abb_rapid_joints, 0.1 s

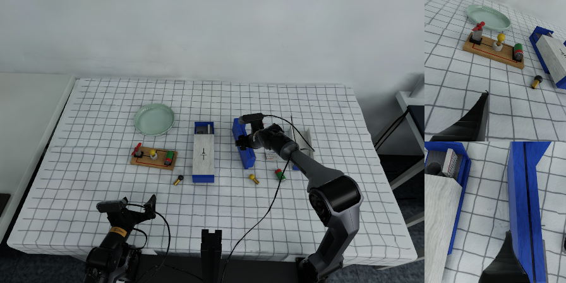R joints 26 104 -77 -7 37 19, 416 -103 110, 46 16 -87, 25 -97 -4, 59. L joints -6 0 0 -6 28 -16, 166 268 114, 89 -15 -43, 0 -95 32, 100. Camera -133 21 928, 55 2 -83, 5 -100 1
T_ROB_R: MoveAbsJ [26.3,104.3,-77.1,-7.2,36.8,19.4], vmax, fine, tool0;
T_ROB_R: g_MoveTo 59.1;
T_ROB_L: MoveAbsJ [-6.2,0.1,-0.3,-5.5,27.9,-16.4], vmax, fine, tool0;
T_ROB_L: g_MoveTo 99.8;

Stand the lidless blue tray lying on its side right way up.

T_ROB_R: MoveAbsJ [26.5,104.4,-77.6,-7.6,36.7,19.6], vmax, fine, tool0;
T_ROB_R: g_MoveTo 57.6;
